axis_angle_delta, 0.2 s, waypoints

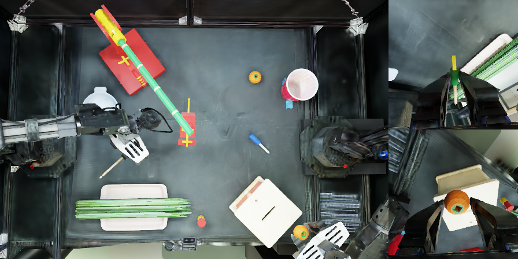R -244 -319 159, 1 13 -99, -56 82 10, 42. L -21 191 103, -36 9 -93, -71 -68 20, 11. Camera -6 4 1005, 6 -2 -100, 0 -100 2

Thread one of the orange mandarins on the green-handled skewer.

right position: 0.6 2.9 2.9; rotation: 0.31 0.23 -0.92 8.6; gripper: 0.0
left position: -0.5 -1.4 0.9; rotation: -0.06 0.58 0.81 8.3; gripper: 0.0
